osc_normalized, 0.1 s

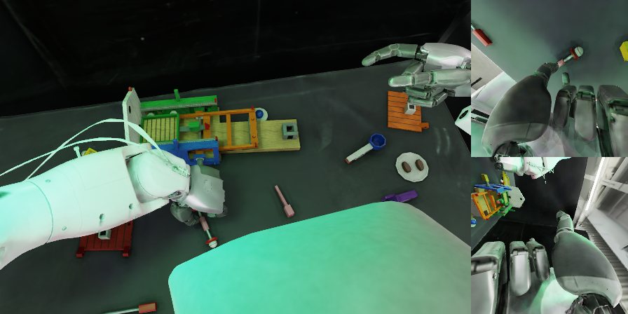R 478 -246 312, -6 99 -13, -83 2 56, 81, tips -59 -49 200, -58 -147 201, -25 -78 97, -5 -81 92, 14 -86 82. L 373 93 43, -3 14 -99, 24 -96 -14, 19, tips -45 80 194, -44 106 193, -27 76 99, -5 78 94, 13 84 84. Camera 159 60 799, 41 -7 -91, -17 -98 0

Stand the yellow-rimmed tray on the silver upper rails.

[0.000, 0.000, 0.000, 0.000, 0.000, 0.000, -0.75, 0.000, 0.000, 0.000, 0.000, 0.000, 0.000, 0.000, 0.000, 0.000, 0.000, 0.000, 0.000, 0.000, 0.000, 0.000, 0.007, -0.001, 0.008, 0.000, 0.000, 0.000, 0.47, 0.000, 0.000, 0.000, 0.000, 0.000, 0.000, 0.000, 0.000, 0.000, 0.000, 0.000, 0.000, 0.000, 0.000, 0.000]
